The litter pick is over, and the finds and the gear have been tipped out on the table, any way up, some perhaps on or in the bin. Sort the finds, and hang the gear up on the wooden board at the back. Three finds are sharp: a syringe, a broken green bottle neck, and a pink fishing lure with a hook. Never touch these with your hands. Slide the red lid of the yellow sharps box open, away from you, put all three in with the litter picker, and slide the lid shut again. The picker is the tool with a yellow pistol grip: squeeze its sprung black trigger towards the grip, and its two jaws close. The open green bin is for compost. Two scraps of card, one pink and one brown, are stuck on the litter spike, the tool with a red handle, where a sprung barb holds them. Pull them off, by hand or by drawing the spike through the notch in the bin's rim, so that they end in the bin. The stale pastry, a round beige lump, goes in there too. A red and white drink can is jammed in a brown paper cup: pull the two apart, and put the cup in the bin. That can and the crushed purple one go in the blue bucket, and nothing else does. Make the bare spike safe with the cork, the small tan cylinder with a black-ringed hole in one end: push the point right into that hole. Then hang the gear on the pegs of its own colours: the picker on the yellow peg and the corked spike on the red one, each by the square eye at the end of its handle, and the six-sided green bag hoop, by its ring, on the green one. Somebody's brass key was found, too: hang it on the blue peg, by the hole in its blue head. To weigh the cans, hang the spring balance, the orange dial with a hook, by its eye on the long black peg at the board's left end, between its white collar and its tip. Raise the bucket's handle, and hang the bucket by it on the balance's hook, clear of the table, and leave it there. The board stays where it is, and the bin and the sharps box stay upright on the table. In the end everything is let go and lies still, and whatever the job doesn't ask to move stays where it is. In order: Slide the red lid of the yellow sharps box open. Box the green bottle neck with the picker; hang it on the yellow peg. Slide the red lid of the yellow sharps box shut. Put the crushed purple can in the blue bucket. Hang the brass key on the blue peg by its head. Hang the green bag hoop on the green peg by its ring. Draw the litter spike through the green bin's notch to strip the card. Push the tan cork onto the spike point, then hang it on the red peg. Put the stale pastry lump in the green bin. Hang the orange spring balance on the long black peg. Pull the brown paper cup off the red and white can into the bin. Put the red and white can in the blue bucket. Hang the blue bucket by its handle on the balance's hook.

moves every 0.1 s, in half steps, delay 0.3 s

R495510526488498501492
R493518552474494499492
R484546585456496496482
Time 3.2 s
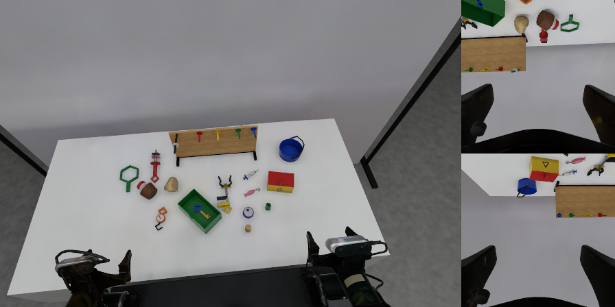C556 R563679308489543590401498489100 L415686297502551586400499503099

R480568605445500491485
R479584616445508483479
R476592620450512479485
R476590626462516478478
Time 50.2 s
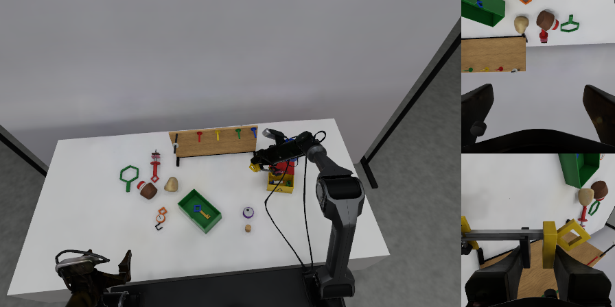C556 R521719388432572515427436478034 L415686297502551586400499503099

R500514498
R500514498
R500512498
R500508500
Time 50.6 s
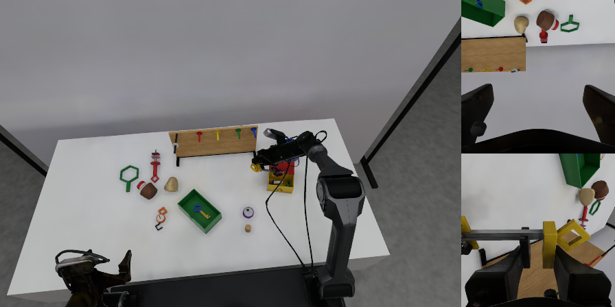C556 R521719388432572514427435479034 L415686297502551586400499503099

hold
hold
hold
hold
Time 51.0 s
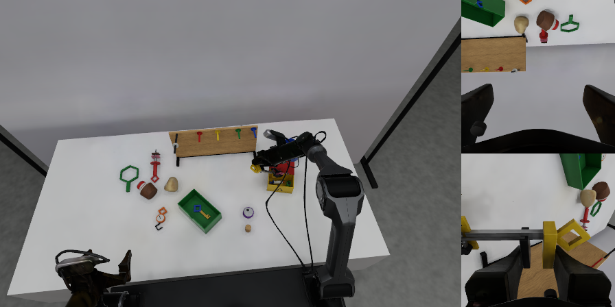C556 R521721387432572513427435480034 L415686297502551586400499503099

R500508500
R500518500
R500534500
R500548500
R502552502
R502552502
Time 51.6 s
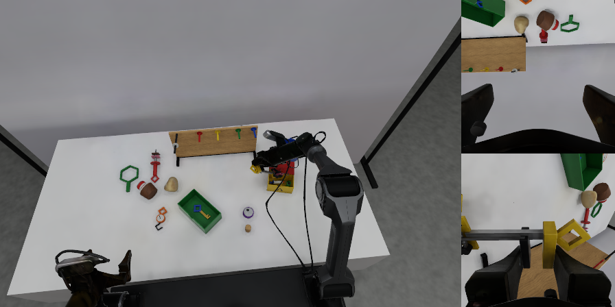C556 R521723387432572512427435479034 L415686297502551586400499503099

R502540502
R502530502
R502516502
R500508504
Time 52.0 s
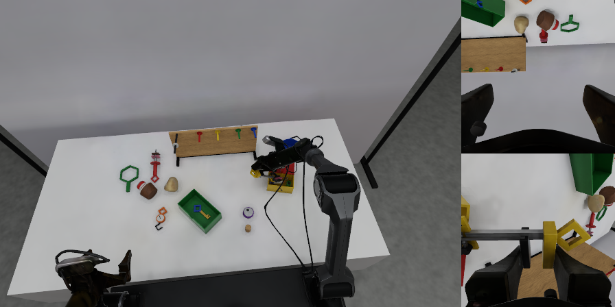C556 R521731387432572512427435479034 L415686297502551586400499503099

R500504502
R500504502
R500504502
R500504502
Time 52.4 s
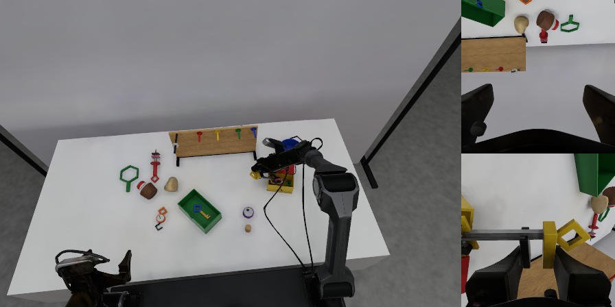C556 R521732387432572512427435479034 L415686297502551586400499503099

R500504500
hold
R500502500500500500509
hold
hold
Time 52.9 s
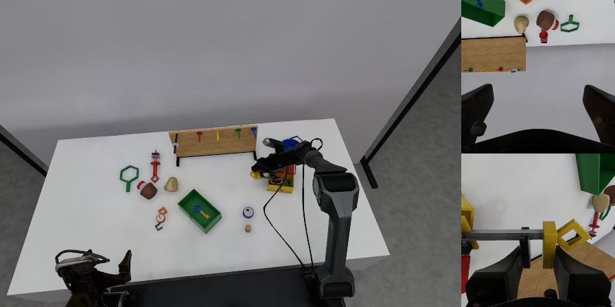C556 R521733387432572513427435480034 L415686297502551586400499503099

hold
hold
hold
R500486500
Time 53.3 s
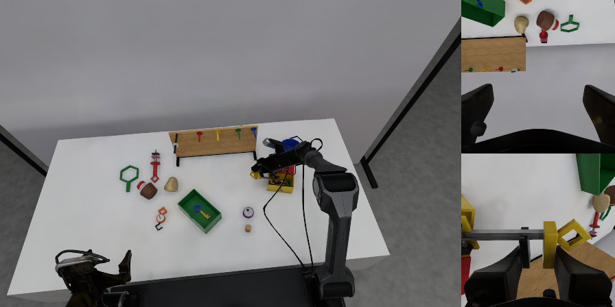C556 R521733387432572513427435480035 L415686297502551586400499503099

R498472500
R496450500
R494430499502502498500
R481430506503520494500
R471442513501538492500
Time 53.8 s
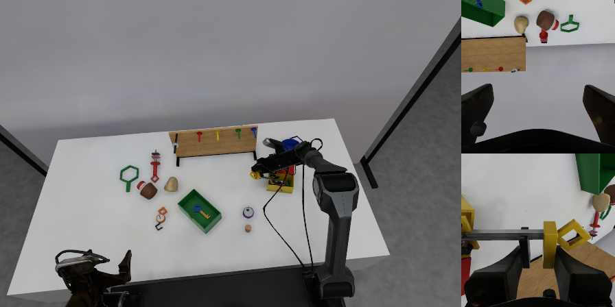C556 R521732387432572513427435481035 L415686297502551586400499503099

R458464522501564492500
R451482529503584492500
R448488535508596501500
R446484541515600510500
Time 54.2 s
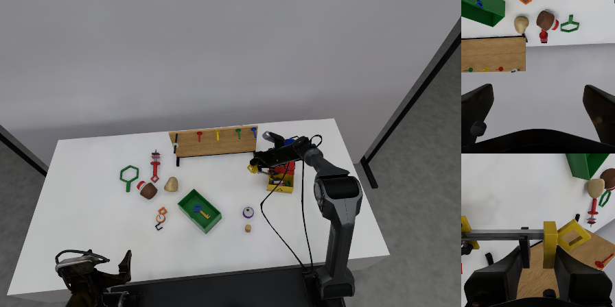C556 R517723389438575525422437495035 L415686297502551586400499503099

R448480543526598521500
R448476543534598527500
R450476541541592536500
R452482538544588544500
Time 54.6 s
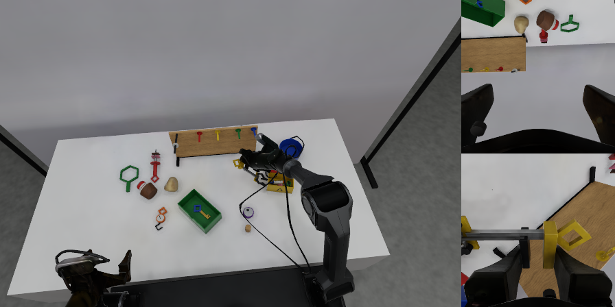C556 R509724393457574552427438528035 L415686297502551586400499503099

R450484535551576549500
R450476535559568552500
R456472536557554550500
R464472535554542545500
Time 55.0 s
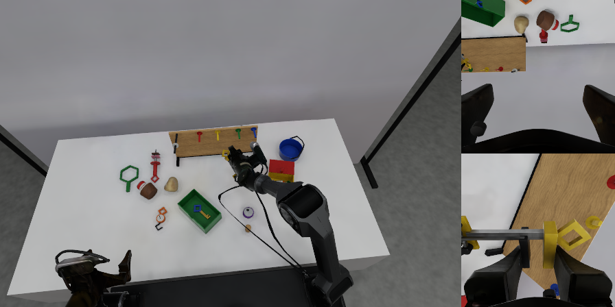C556 R497724399484551584464417544035 L415686297502551586400499503099

R480476536539526532500
R492480537526516521500
R497482530515508510500
R500482524510504505500
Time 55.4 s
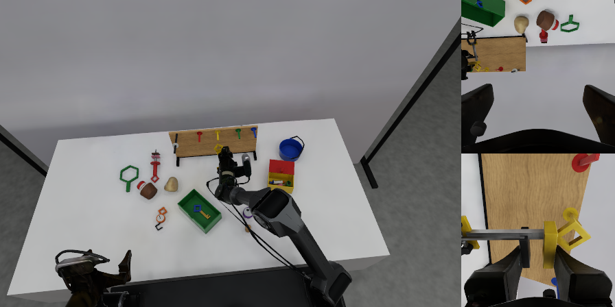C556 R490724404498527596492404527035 L415686297502551586400499503099

R503482514508502503500
R503482510506502501500
R501482506
R499482506
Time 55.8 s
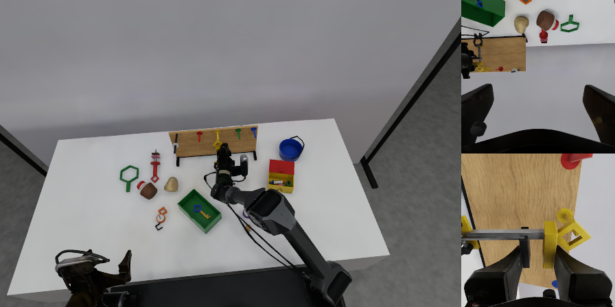C556 R489724408501521598499402521035 L415686297502551586400499503099

R499482506
R499482506
R500486504
R502488504
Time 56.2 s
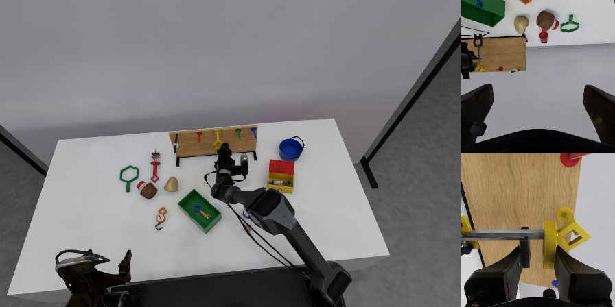C556 R489723408502521598499402521035 L415686297502551586400499503099

R500492502
R500494502
R498496500
hold
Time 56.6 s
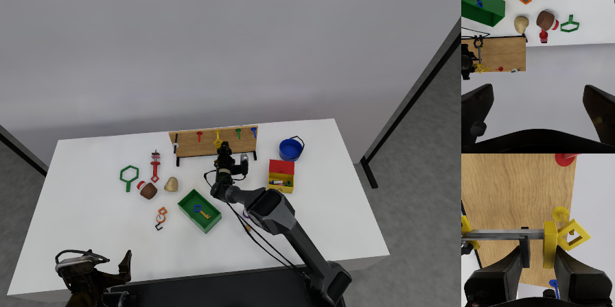C556 R490722409502519598500402520035 L415686297502551586400499503099

hold
hold
hold
R500498502
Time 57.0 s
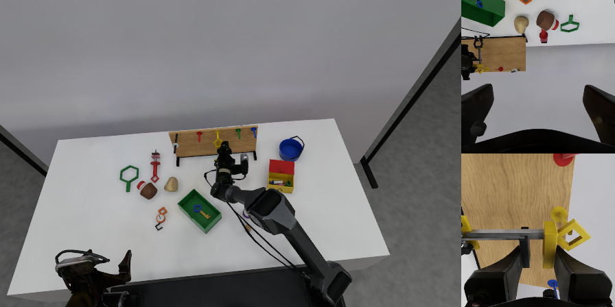C556 R490722409502519598499402519035 L415686297502551586400499503099

R500498504
R499498508
R499500510
R499504512
R497510512
R496514516
R496518520
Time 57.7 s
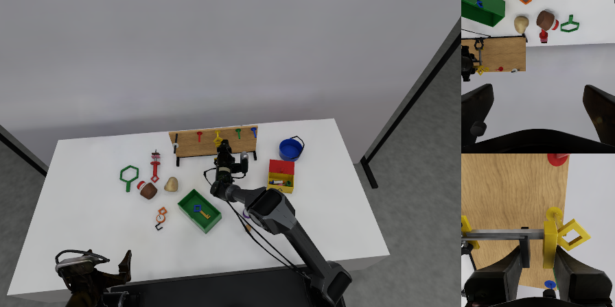C556 R490720411503517598500401517035 L415686297502551586400499503099

R496520524
R495526528494498499500
R496532522492496497500
R496538516490496497500
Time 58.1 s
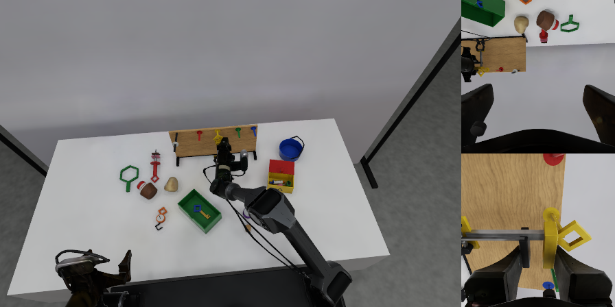C556 R489719413503515599501401515035 L415686297502551586400499503099

R497540508490496497500
R497542506488496497500
R498544504488496497500
R498544504488496495500
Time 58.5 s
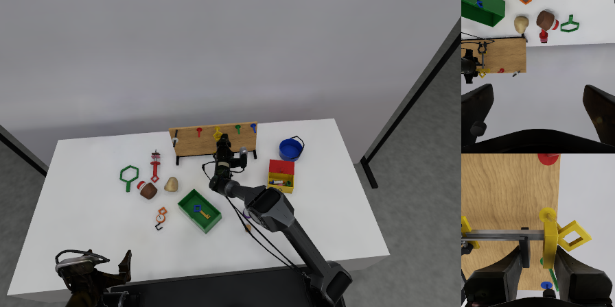C556 R489718416504513599502401513035 L415686297502551586400499503099

R498544502488496495500
R498544502488494495500
R500538500488496497500
R498512500
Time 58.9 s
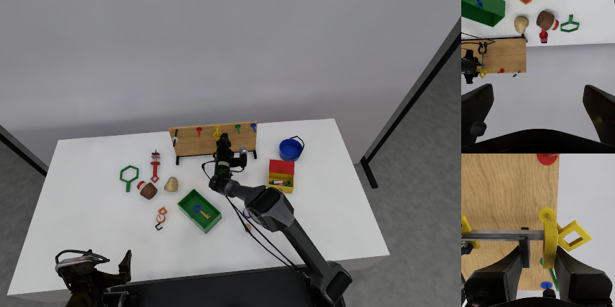C556 R489718416504513599502401513035 L415686297502551586400499503099

R500492500
R500494500
R500494500
R500494500
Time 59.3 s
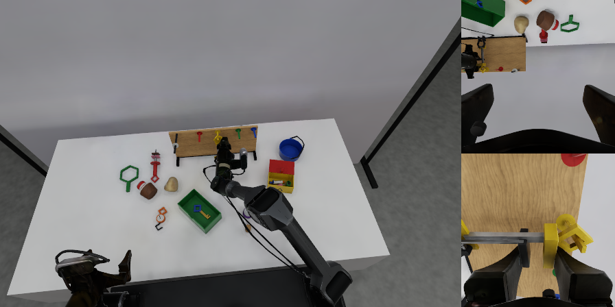C556 R489724416502519598499402519035 L415686297502551586400499503099

R500494500
R500494500
R500494500
R500494500
R500494500
R500496500
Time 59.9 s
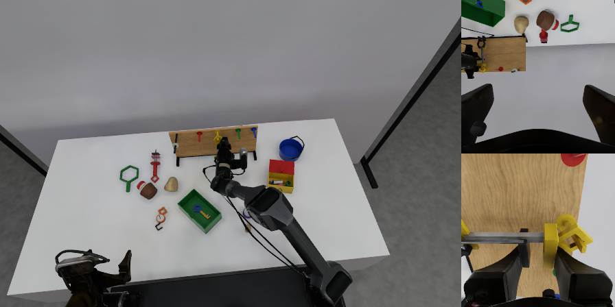C556 R489724416502519598499402519035 L415686297502551586400499503099

hold
hold
hold
R500498500502500500533
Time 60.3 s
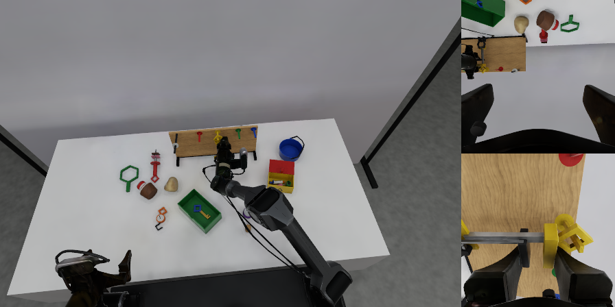C556 R489724416502519598499402519035 L415686297502551586400499503099

R500498500502500500533
R500498500502500500519
hold
hold
hold
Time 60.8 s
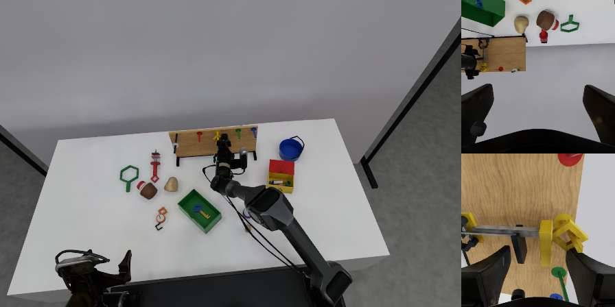C556 R489724416502519598500402519067 L415686297502551586400499503099

hold
hold
hold
R500504500
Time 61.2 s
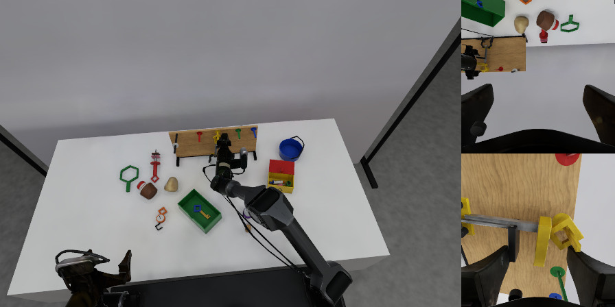C556 R489723416502518598500402518068 L415686297502551586400499503099

R500504500
R500504498
R500504500
R500504500
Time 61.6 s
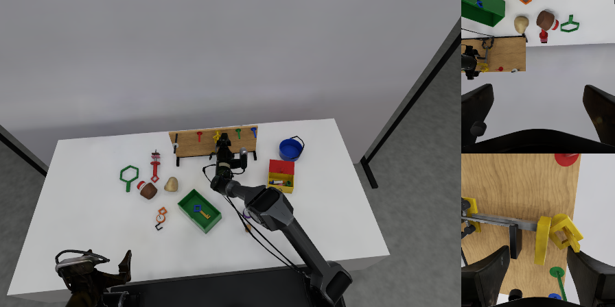C556 R489723416502518598500402518068 L415686297502551586400499503099

R500504498
R500504498
hold
hold
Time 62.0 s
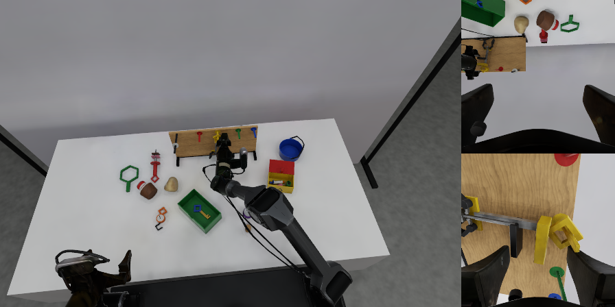C556 R489723416502518598500402518068 L415686297502551586400499503099

hold
hold
hold
hold
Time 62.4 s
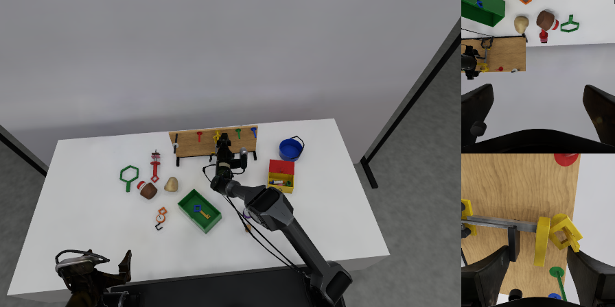C556 R489723416502518598500402518068 L415686297502551586400499503099

hold
hold
hold
hold
